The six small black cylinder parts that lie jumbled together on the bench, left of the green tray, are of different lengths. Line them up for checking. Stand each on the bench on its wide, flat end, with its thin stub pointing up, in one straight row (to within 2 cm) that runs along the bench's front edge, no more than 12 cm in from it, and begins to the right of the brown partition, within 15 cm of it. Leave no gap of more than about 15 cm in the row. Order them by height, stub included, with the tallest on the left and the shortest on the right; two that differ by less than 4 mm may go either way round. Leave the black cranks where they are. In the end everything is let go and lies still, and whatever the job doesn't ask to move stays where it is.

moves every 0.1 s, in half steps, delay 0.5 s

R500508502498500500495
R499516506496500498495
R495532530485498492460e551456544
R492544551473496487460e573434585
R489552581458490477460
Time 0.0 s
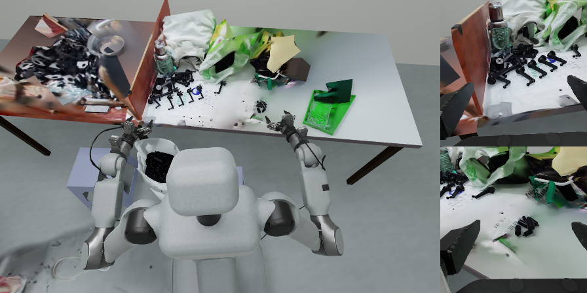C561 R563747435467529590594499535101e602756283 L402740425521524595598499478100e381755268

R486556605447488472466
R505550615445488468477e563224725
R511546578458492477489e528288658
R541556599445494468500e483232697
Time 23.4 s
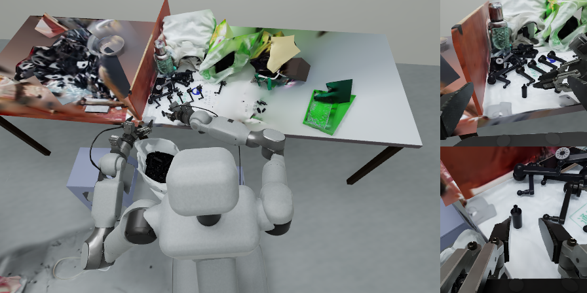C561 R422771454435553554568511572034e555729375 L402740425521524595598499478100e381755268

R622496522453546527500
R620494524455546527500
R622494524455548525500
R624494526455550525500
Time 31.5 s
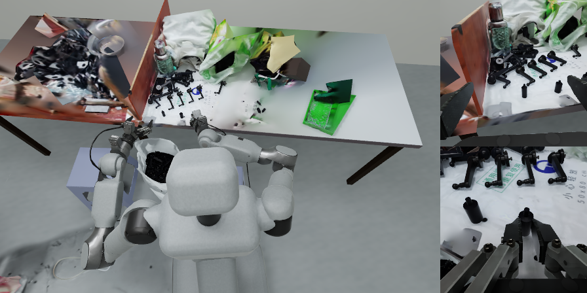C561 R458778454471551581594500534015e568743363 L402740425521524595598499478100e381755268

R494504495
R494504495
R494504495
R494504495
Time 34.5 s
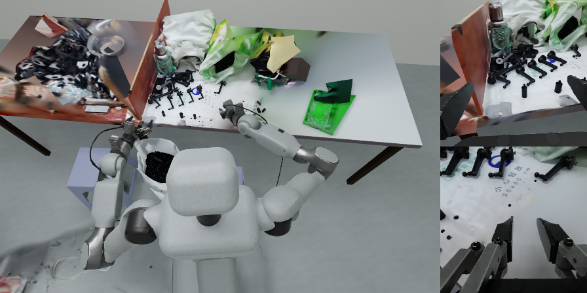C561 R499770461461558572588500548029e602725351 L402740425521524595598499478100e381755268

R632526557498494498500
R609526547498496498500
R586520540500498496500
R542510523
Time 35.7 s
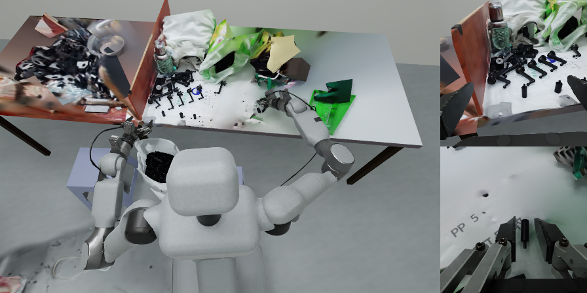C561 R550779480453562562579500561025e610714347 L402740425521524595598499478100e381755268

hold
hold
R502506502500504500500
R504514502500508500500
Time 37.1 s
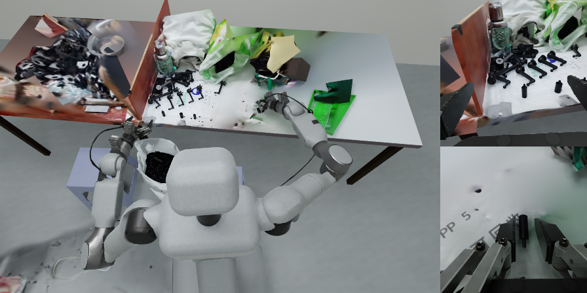C561 R551784482455561565582499557025e609717347 L402740425521524595598499478100e381755268

R502504496
R502504498
R502504498
R502504498
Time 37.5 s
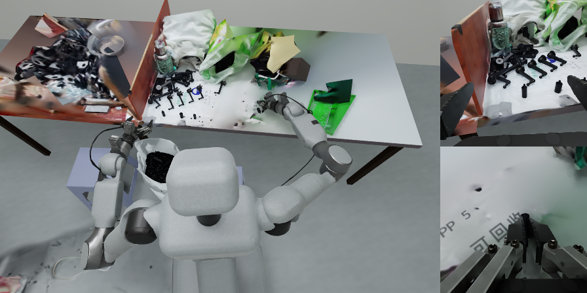C561 R550785482455561565582499557010e609717347 L402740425521524595598499478100e381755268

R502504498
R502504498
R502504498
R502504498
R502504498
R502504498
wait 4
R500494498
R500484498
R496460500502498496491
R488436501505494494491
R466424500514482483491
R450428494521474472491
R430452482525464461491
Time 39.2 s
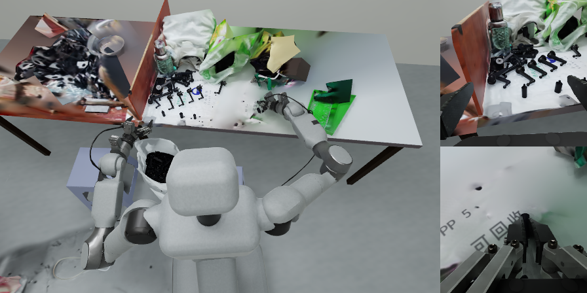C561 R551785481455562564582500557010e609716347 L402740425521524595598499478100e381755268

R420468477530456453491
R412478474528452453491
R410482474526452453491
R412480476526452453491
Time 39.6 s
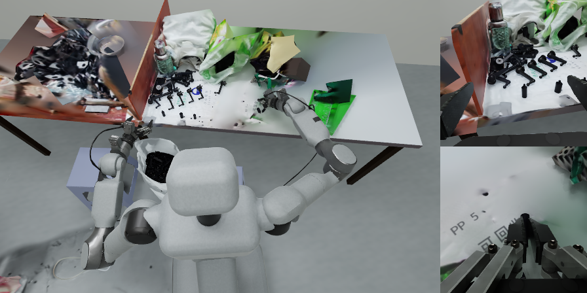C561 R549777479458564564577488563010e611712347 L402740425521524595598499478100e381755268

R412482474526450453491
R412482474526450453491
R415484472524450452491e472478533
R415484472522450452491e468478535
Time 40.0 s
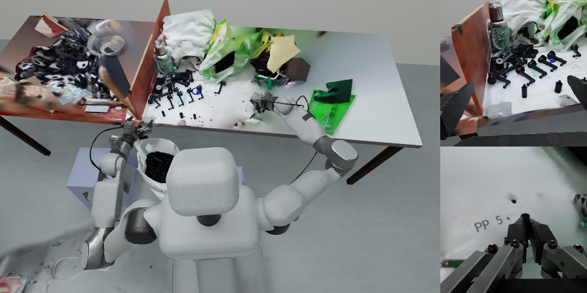C561 R539774475462567564550457575010e611707348 L402740425521524595598499478100e381755268

R415484472522450452491
R415484472520448452491
R417486470520448452491
R419486473520448452491
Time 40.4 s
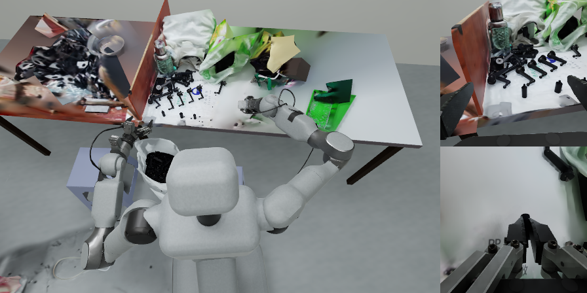C561 R523773470467570563496432573010e606701355 L402740425521524595598499478100e381755268

R417488470518446452491
R419486473515446453491
R423488473515446453491e438468535
R425488473516446451491e434470533
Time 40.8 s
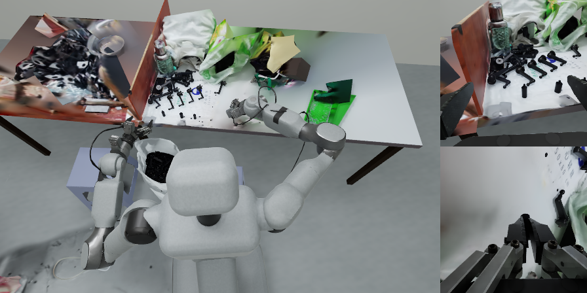C561 R509772465471573562447434553010e599695363 L402740425521524595598499478100e381755268

R421490471513446453491
R424492475513450457491
R434498478513452459491
R452514482510464469491
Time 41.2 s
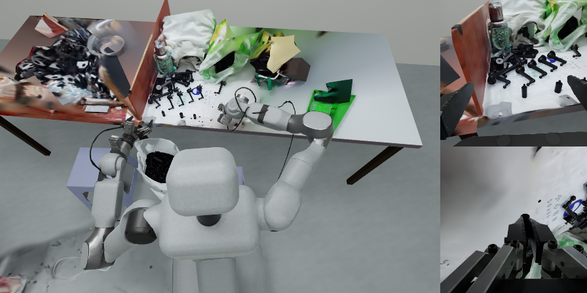C561 R494772460474576560412455519010e587686371 L402740425521524595598499478100e381755268

R465524490506478481491
R483534494501490492491
R489538495
R496534498e500532504
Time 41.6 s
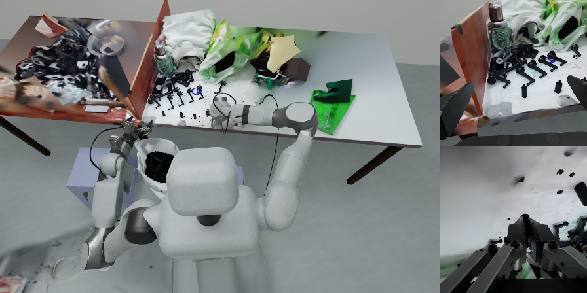C561 R481772455478578559403484485010e574681376 L402740425521524595598499478100e381755268

R490526497e498530504
R490514497
R492506497
R493506493
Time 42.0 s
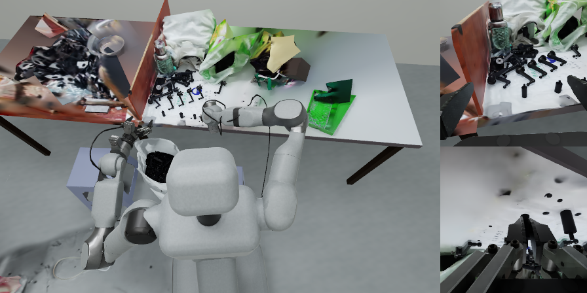C561 R475778453480579559405500467010e565680379 L402740425521524595598499478100e381755268

R493506491
R493506491
R493506491
R493506491
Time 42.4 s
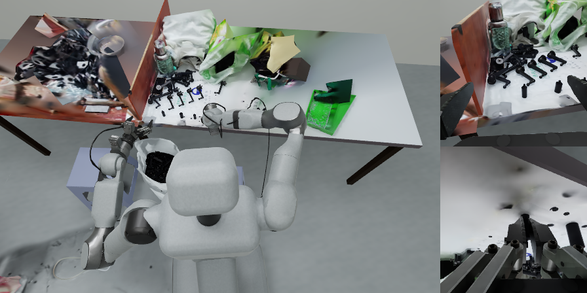C561 R475783453480578559405500468010e565684380 L402740425521524595598499478100e381755268

R493506489
R493506489
R493506489
R493504489498496498520
R493502489498496498520
R496490485498498500516
R498476484500498500505
R510450479
R519430476500498500500
R547424495496500498500
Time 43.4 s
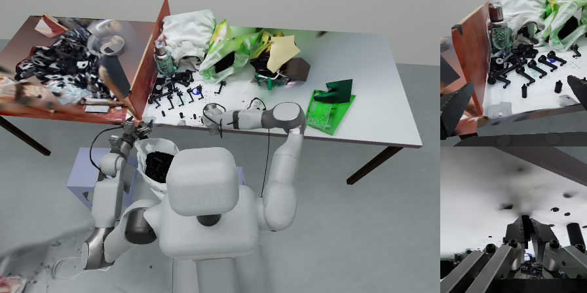C561 R475783453480578559406500467018e565684380 L402740425521524595598499478100e381755268

R571430510494500495500
R605448532495500493500e572482466
R618468538493500491500e571494464
R628482543491502491500
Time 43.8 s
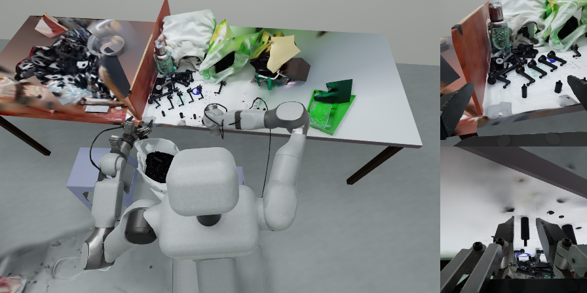C561 R477779449481579558406501467028e569682378 L402740425521524595598499478100e381755268

R626484545491500491500
R631492547493502491500
R632500545493502491500
R630514541491502491500e516486486
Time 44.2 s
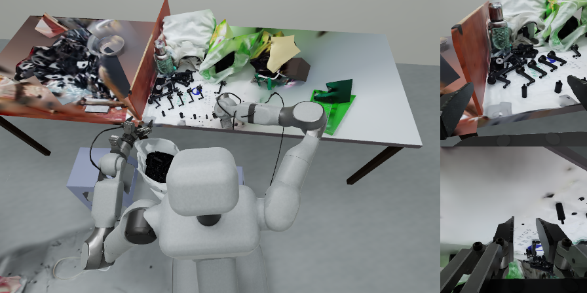C561 R495770451485583553406504466028e581676373 L402740425521524595598499478100e381755268

R628520543491502491500e499472494
R610518539493502489500
R585514532495502491500
R540506519e477470507
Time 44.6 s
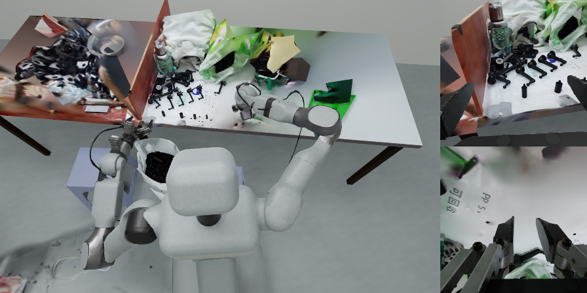C561 R522770459490588546407508465028e590675367 L402740425521524595598499478100e381755268

R519498510e477468505
R501490506
R497488506
R493488505
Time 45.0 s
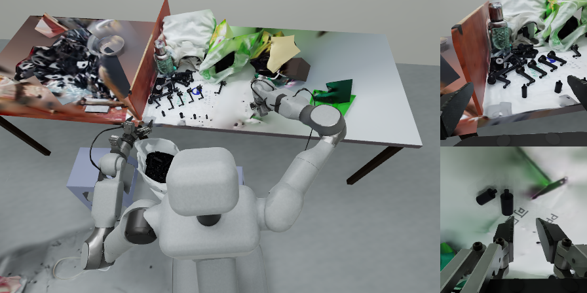C561 R545776465496592540407511465028e592672365 L402740425521524595598499478100e381755268

R492490503
R492490503
R494492503
R496496502
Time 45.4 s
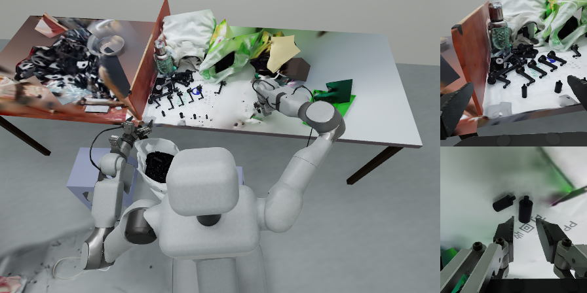C561 R550778466498592539407512466028e589668366 L402740425521524595598499478100e381755268

hold
hold
hold
R500508500500502500500
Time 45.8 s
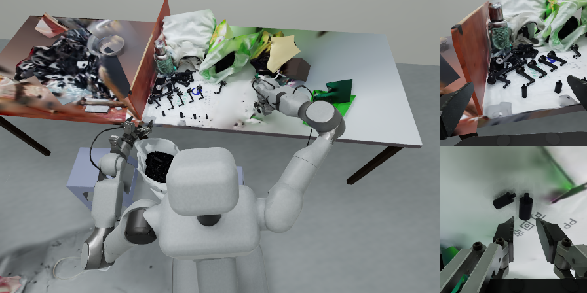C561 R549777467498592539407512466028e588668366 L402740425521524595598499478100e381755268

R500516500
R500528500500502500500e475488511
R502534500e468486514
R512526499
R512520499
R506516499
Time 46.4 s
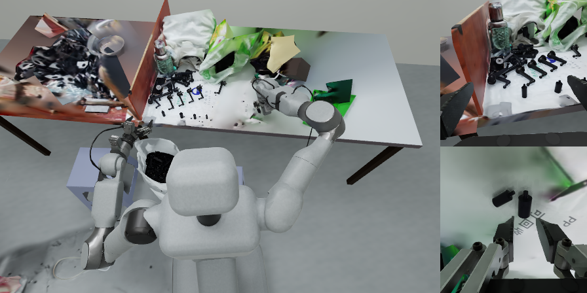C561 R549777467497592540407512466028e588668366 L402740425521524595598499478100e381755268

R504512498e473482509
R504506500498502498481e467474508
R510502499498500496481
R510500499500500498487
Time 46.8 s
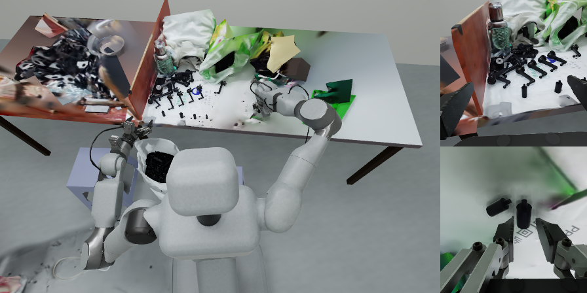C561 R549782467498592540406512467028e584666368 L402740425521524595598499478100e381755268

R506500499500502500494
R500502498500500500494
R500500500500500500494
hold
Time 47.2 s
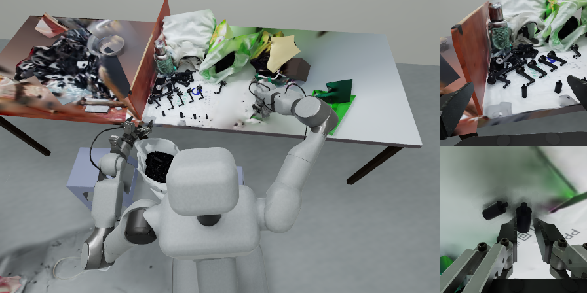C561 R548784467497592540406512467023e580664369 L402740425521524595598499478100e381755268

hold
R500492500
R498482500
R492458497502504502490
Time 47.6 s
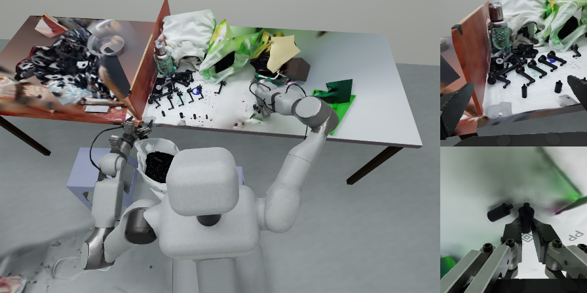C561 R550784467498592540406512467016e581664369 L402740425521524595598499478100e381755268

R486442496502508504490e488452485
R474444495506524515490e492454481
R470454495512538521490
R462480484511548529490
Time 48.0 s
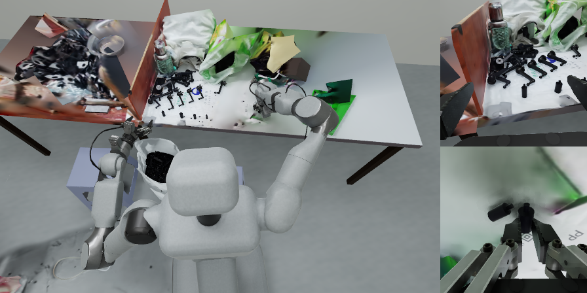C561 R549783467498592539406512467016e580663369 L402740425521524595598499478100e381755268

R451492484510556537490
R448500482509556541490
R450502480509556543490
R448508476507554545490
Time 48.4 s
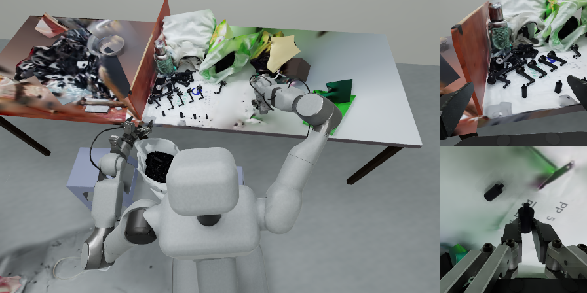C561 R546773467497590543402506481016e580657366 L402740425521524595598499478100e381755268

R446506478509552547490e548550489
R448504480506552549490e550560490
R444506478504550553490
R444504480506548553490
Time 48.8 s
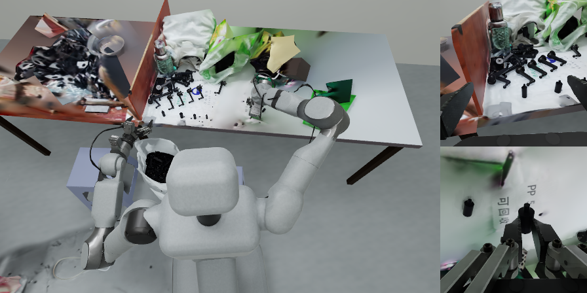C561 R538770465493584553405478522016e586658363 L402740425521524595598499478100e381755268

R448506478504548553490
R448506478502546557490
R446504480502544557490
R450506480501544559490
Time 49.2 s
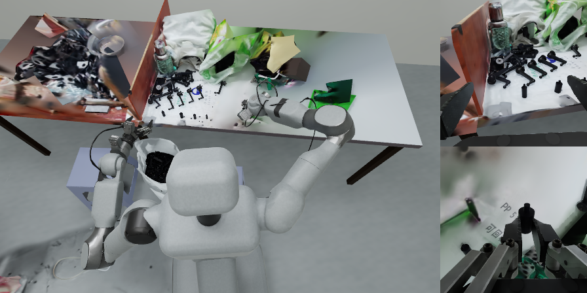C561 R529770462488577563435446553016e595667361 L402740425521524595598499478100e381755268

R446506480501540561490
R452506480499540562490
R452504480497538562490e501572492
R452504480497536564490e497564494
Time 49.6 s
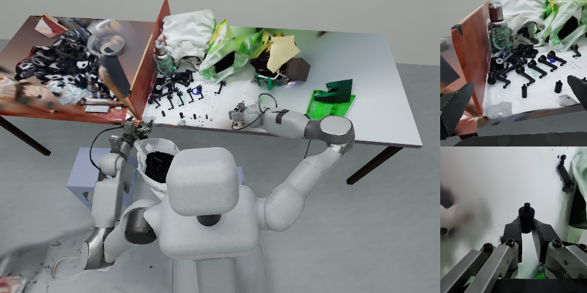C561 R519770459483568571483427566016e601682359 L402740425521524595598499478100e381755268

R452504482497534562490
R450506480497532564490
R450506480496530566490
R454512481495526564490
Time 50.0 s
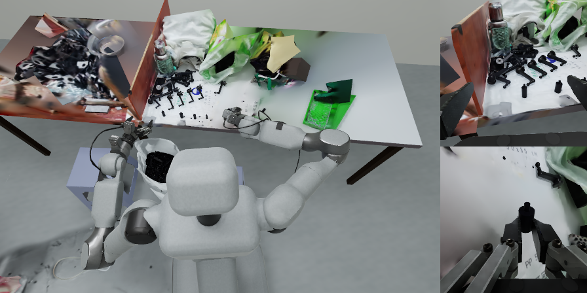C561 R509770456478558578537431562016e604700357 L402740425521524595598499478100e381755268

R456514483493524562490
R469528488493518545490
R481540492497512530490
R494548497498506514490e487544486
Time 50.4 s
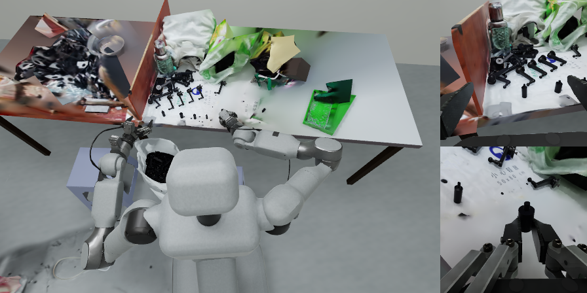C561 R499770453473547584578460547016e602714356 L402740425521524595598499478100e381755268

R500550498e491534487
R506540503
R504534502
R500522500
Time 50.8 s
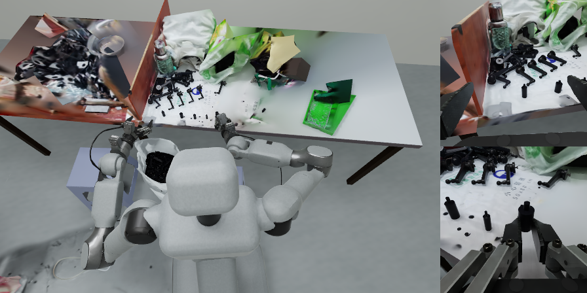C561 R490773450469538587593496535016e599726354 L402740425521524595598499478100e381755268

R500516498
R500506500
R500504500
hold
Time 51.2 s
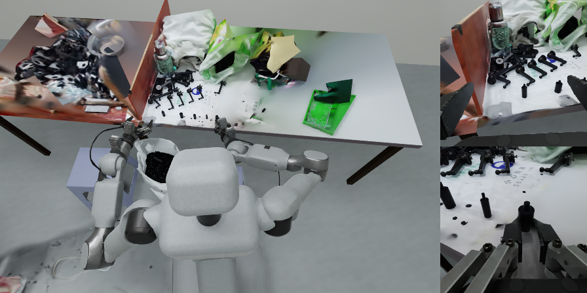C561 R489781450469537587594499534016e597732352 L402740425521524595598499478100e381755268

hold
hold
hold
hold
